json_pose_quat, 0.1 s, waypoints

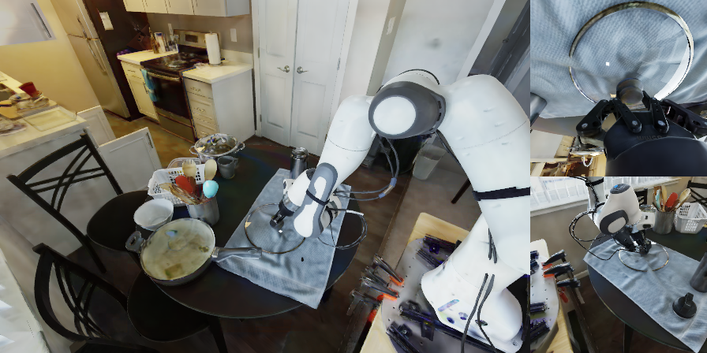R 590 42 53, 42 4 -91, -7 100 1, 51. Camera 196 554 824, 51 -58 -63, -76 -65 -2
{"arm": {"position": [0.590, 0.042, 0.053], "rotation": [0.214, -0.034, 0.976, 0.012], "gripper": 0.051}}

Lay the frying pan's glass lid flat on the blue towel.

{"arm": {"position": [0.589, 0.041, 0.052], "rotation": [0.213, -0.039, 0.976, 0.009], "gripper": 0.070}}
